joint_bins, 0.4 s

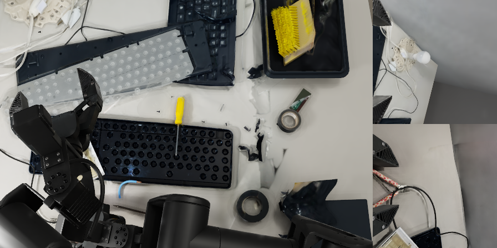R joints -24 -2 73 -99 -22 57 -3, 244 284 27, 18 68 -71, 97 -25 0, 62. L joints 10 26 -5 -141 52 38 55, 478 263 255, 91 23 -34, 29 -95 14, 106. Camera 152 45 1091, 26 -2 -96, -6 -100 0

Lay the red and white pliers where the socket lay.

122 119 124 97 104 151 111 161 128 128 128 128 128 128 128 250
